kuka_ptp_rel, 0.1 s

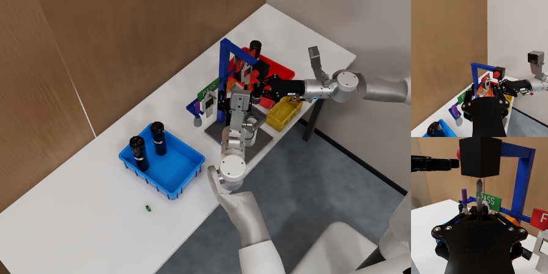R joints 38 42 -51 -96 53 -2 4, 565 -36 305, 72 69 1, 69 -72 1, 8. L joints -39 39 36 -94 -53 13 -20, 575 53 371, 63 -78 -1, -78 -63 0, 48. Camera 168 610 1183, 37 -40 -84, -73 -68 0

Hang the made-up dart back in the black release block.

R: PTP_REL {A1 0.12, A2 0.17, A3 0.18, A4 -0.41, A5 0.23, A6 0.47, A7 -0.11}
R: GRIP(0.0)
L: PTP_REL {A1 -0.72, A2 -1.32, A3 0.71, A4 0.15, A5 0.49, A6 0.58, A7 1.02}
L: GRIP(48.0)
